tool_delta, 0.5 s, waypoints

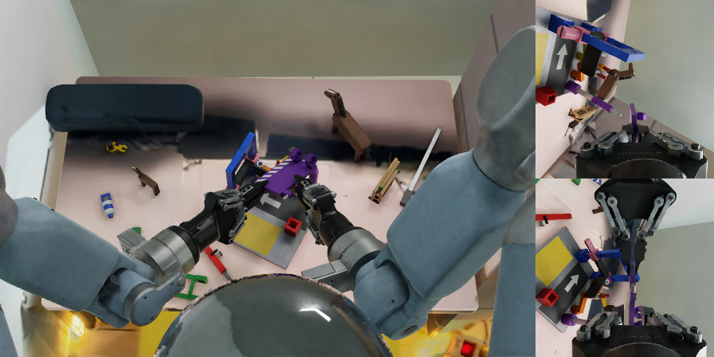R 50 1003 471, -37 50 78, -14 -86 49, 23. L -6 1014 475, 68 28 68, -14 -86 49, 7. Camera 1215, 0 90 43, 100 0 0

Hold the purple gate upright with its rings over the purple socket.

R501500512500500500499 L500500500500500500493
